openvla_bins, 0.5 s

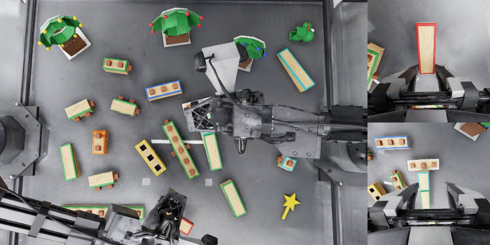R 75 -35 576, -6 -13 99, 97 -24 3, 51. L -51 226 633, -4 8 100, -51 86 -9, 31. Camera 712, 1 -9 -100

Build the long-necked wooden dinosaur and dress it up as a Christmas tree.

128 128 128 128 128 128 233 101 121 124 127 133 199 0
